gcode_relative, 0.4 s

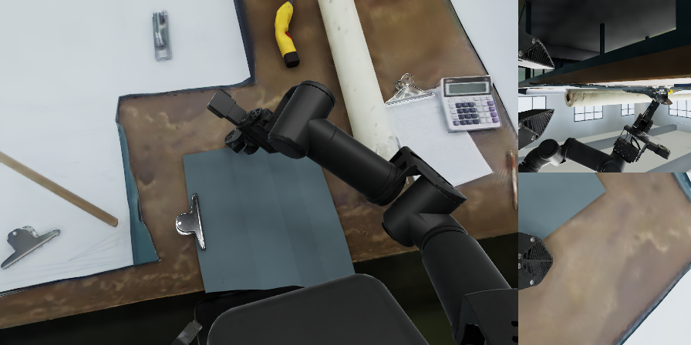R 520 33 17, 33 37 -87, 76 -64 2, 0. L 77 186 8, 65 -76 -1, 0 -1 100, 50. Camera 153 23 859, 29 -5 -95, -17 -98 0

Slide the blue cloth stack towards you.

T1 G91 G1 X-30.1 Y-0.4 Z0.0
T2 G91 G1 X0.0 Y0.0 Z0.0 A0.0 B0.0 C0.0 S49.6
